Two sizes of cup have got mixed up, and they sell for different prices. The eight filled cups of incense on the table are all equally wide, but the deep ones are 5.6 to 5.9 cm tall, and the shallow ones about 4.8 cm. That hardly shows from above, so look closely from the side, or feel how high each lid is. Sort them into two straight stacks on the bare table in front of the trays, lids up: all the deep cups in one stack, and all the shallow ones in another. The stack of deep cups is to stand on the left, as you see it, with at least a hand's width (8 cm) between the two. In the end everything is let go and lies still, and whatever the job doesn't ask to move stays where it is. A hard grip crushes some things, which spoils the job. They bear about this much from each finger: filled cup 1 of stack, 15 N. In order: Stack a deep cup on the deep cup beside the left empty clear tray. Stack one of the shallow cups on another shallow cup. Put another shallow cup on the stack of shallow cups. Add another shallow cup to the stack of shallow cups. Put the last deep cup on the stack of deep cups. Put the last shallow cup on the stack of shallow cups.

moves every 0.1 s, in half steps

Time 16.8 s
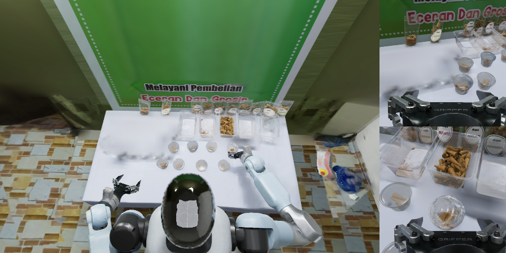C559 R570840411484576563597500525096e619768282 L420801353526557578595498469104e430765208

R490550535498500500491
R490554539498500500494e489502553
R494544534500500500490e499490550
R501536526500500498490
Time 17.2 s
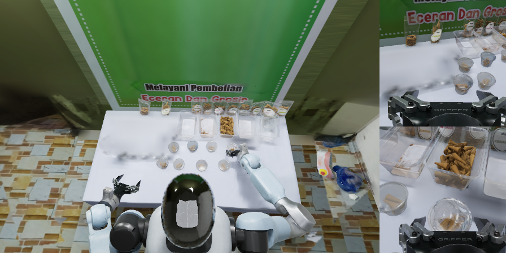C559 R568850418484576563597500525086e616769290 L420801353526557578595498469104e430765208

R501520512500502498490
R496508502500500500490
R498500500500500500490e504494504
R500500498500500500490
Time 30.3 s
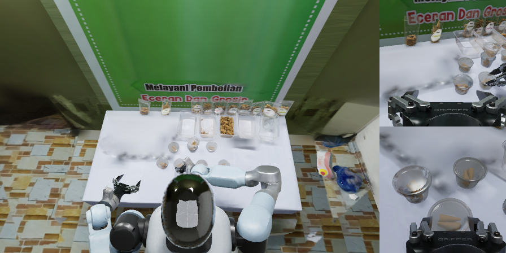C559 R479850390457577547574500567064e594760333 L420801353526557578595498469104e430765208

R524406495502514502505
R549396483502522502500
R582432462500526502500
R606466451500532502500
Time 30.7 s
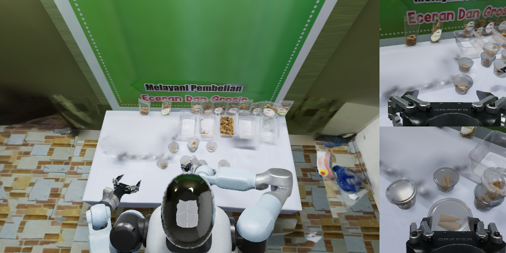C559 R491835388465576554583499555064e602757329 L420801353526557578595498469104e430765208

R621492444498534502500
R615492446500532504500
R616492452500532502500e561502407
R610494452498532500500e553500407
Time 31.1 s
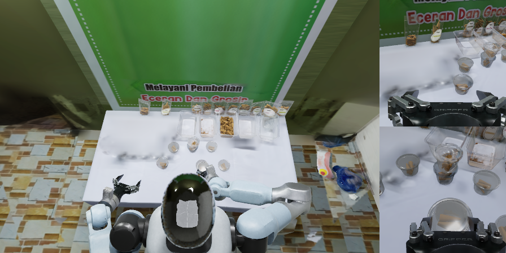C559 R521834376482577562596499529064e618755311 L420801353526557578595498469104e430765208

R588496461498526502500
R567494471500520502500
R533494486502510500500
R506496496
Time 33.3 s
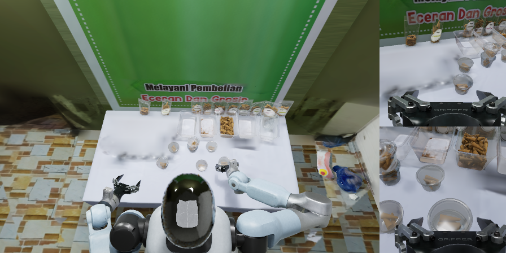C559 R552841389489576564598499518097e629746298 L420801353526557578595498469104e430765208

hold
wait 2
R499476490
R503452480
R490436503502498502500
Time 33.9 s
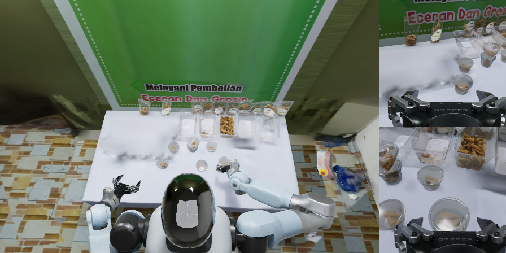C559 R552836386489577563598500518097e630744297 L420801353526557578595498469104e430765208

R473432525502494502500
R459462568502490500500
R449496597502488500500
R457526598502490500500e453550556
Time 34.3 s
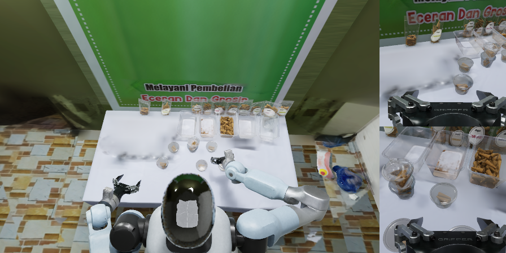C559 R542831400483577562596500527097e626747305 L420801353526557578595498469104e430765208

R470538590502492500500e454546548
R481546563
R490540549502498498500
R495524524
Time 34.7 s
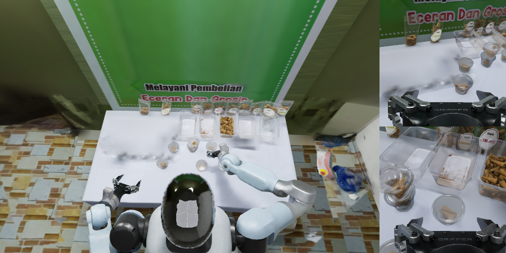C559 R537839411480576561595500530097e619753312 L420801353526557578595498469104e430765208

R504508508
hold
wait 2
R495518516500500500495
R490536531500500500495
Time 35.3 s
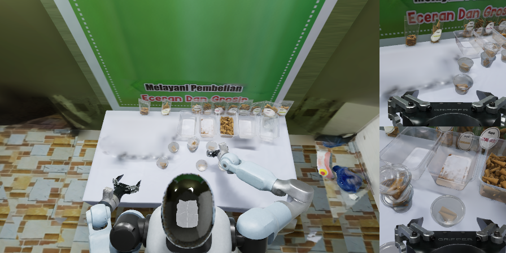C559 R536842414480576562595500531095e617755314 L420801353526557578595498469104e430765208

R488552539500500500492
R492558544500502498495
R496550538498502498490
R498536530500502500490
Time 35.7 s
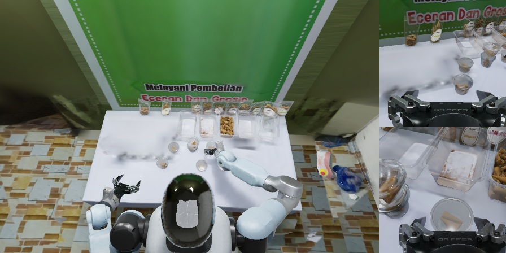C559 R533851422480576561595500531086e610760319 L420801353526557578595498469104e430765208

R505518518500502498490
R502508502500500498490
R500500500500500500490
R500502500500500500490
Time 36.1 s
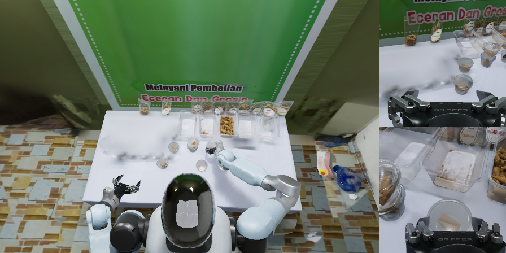C559 R533853423481576562595500530073e608760320 L420801353526557578595498469104e430765208

R500502500500500500490
R500500500500500500490
R500500500500500500490
R500500500500500500490
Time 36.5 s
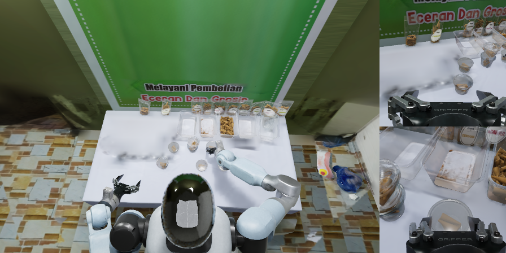C559 R533853423481576562595500530065e608760320 L420801353526557578595498469104e430765208

R500500500500500500490
R500502500500500500490
R500502500500500500495
R500470498500500500495
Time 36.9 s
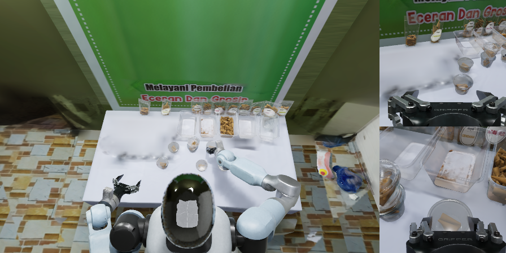C559 R533852423481577561595499530064e609759320 L420801353526557578595498469104e430765208

R500440498500500500495
R506400494502498502505
R509380484
R526388453
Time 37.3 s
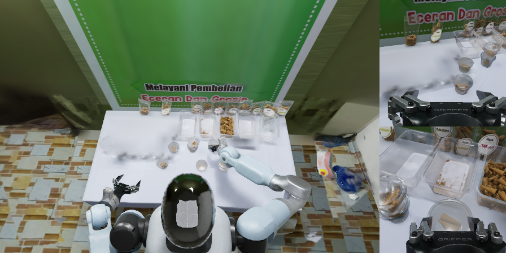C559 R537835419481577561595500530064e617752316 L420801353526557578595498469104e430765208

R532400424502494502500
R543440404500494500500
R545464400502494500500
R536488410
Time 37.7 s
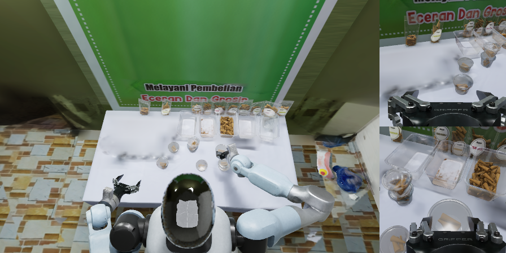C559 R546824403479576561594499533064e629742303 L420801353526557578595498469104e430765208

R528496428
R510498461
R501498486
R496496498
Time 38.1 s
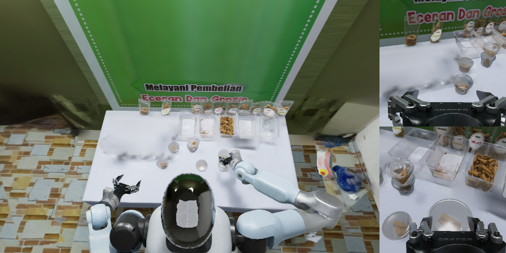C559 R550824394479577561594499534064e633737296 L420801353526557578595498469104e430765208

hold
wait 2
R505502486
R511506471
R507518472
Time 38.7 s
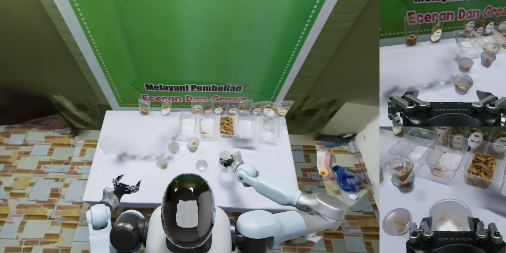C559 R551824391479576561594499534064e634736294 L420801353526557578595498469104e430765208

R501522484
R500522494
R500520498
R500514498500498500534
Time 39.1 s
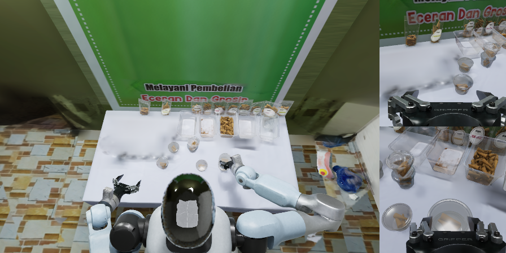C559 R551828389479576561594499534064e634737293 L420801353526557578595498469104e430765208

R500508500500498500534
R502504500500500500525
R502502500500500500508
hold
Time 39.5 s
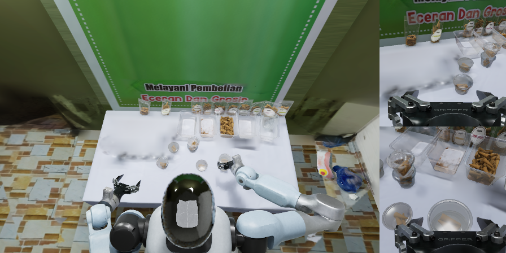C559 R551828389478576561594499535097e634737293 L420801353526557578595498469104e430765208

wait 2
R505474490
R509448478
R486436453
R462442428500502502500
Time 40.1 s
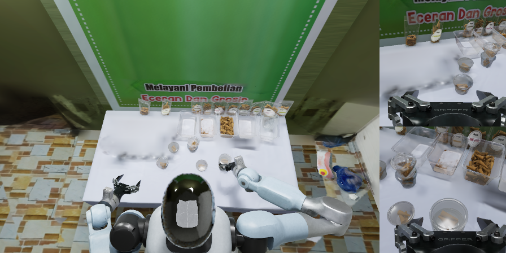C559 R551820382480577561594499533097e636733290 L420801353526557578595498469104e430765208

R427478406
R411508400500500502500
R396546429
R394566471498500502500e440630539
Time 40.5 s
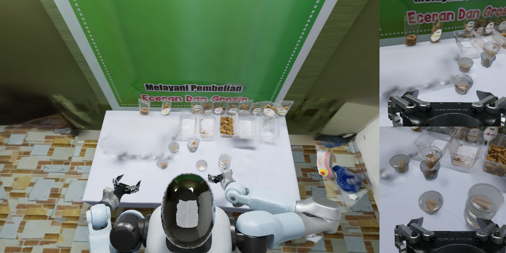C559 R534823368479576562594499533097e631743293 L420801353526557578595498469104e430765208

R417576520e430624538
R434580547498504500500
R463562562
R475548553
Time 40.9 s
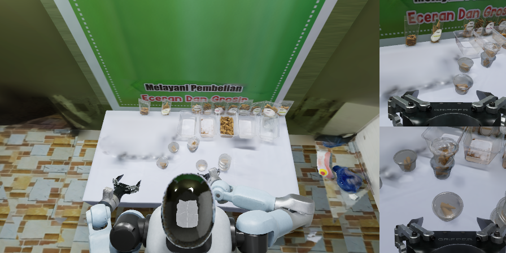C559 R520837376480576561595500532097e619761300 L420801353526557578595498469104e430765208

R492526530
R499508510
hold
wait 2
R493518516500500500496
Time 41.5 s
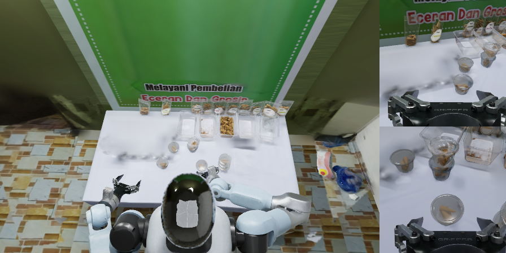C559 R519840379480576561595499531097e616764303 L420801353526557578595498469104e430765208

R490538531
R490554541500500500492
R490560547500502500494
R494550538500502500490
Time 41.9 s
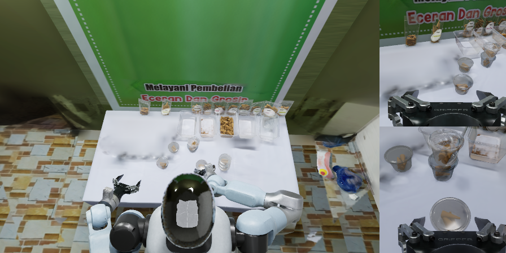C559 R516850386480576561595500532089e611768306 L420801353526557578595498469104e430765208

R498538530500502498490
R503520516500502498490
R500504506500500500490
R500500500500500500490
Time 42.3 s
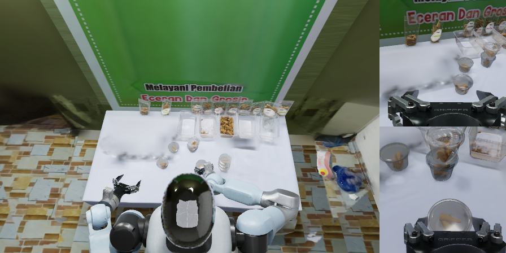C559 R516853389480576562595499531076e609769307 L420801353526557578595498469104e430765208

R502500500500500500490e500504492
R502500500500500500490
R500500500500500502490
R500500500500500500490
